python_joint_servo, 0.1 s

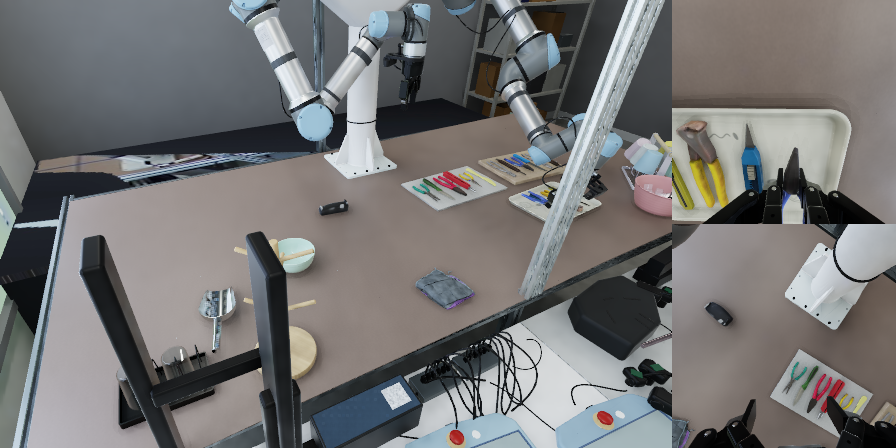R joints 27 -26 116 -140 107 -143, 323 0 361, 0 0 -100, -56 83 0, 88. L joints -62 -148 -28 -97 -139 -25, 715 416 44, -34 -1 -94, 5 -100 -1, 21. Camera 1445 -870 789, -74 38 -56, 45 89 0
right.servo_j([0.464, -0.449, 2.016, -2.446, 1.871, -2.499])
right.gripper.move(0.088)
left.servo_j([-1.082, -2.586, -0.481, -1.697, -2.431, -0.430])
left.gripper.move(0.021)

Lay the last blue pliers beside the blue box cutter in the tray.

right.gripper.move(0.087)
left.servo_j([-1.068, -2.638, -0.344, -1.795, -2.433, -0.453])
left.gripper.move(0.000)
